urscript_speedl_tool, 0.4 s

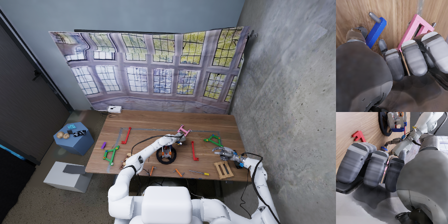R 381 1056 491, -99 8 -12, 3 -71 -70, 40, tips -56 -144 233, -52 -192 233, -23 -147 130, -4 -151 127, 16 -156 123. L 126 1276 704, -29 88 39, 77 -2 63, 31, tips -69 146 223, -68 185 223, -30 149 127, -9 149 125, 11 154 120. Camera 1293, 1 76 65, 100 -1 0

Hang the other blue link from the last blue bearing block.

speedl(in_tool([0.000, 0.000, 0.000, 0.00, 0.00, 0.00]), a=5) # right
rq_move(143) # right
set_thumb([0.000, 0.000, 0.000]) # right
set_index([0.000, 0.000, 0.000]) # right
set_middle([0.000, 0.000, 0.000]) # right
set_ring([0.000, 0.000, 0.000]) # right
set_little([0.000, 0.000, 0.000]) # right
speedl(in_tool([0.000, -0.001, 0.017, 0.00, 0.00, 0.00]), a=5) # left
rq_move(166) # left
set_thumb([0.000, 0.000, 0.000]) # left
set_index([0.000, 0.000, 0.000]) # left
set_middle([0.000, 0.000, 0.000]) # left
set_ring([0.000, 0.000, 0.000]) # left
set_little([0.000, 0.000, 0.000]) # left
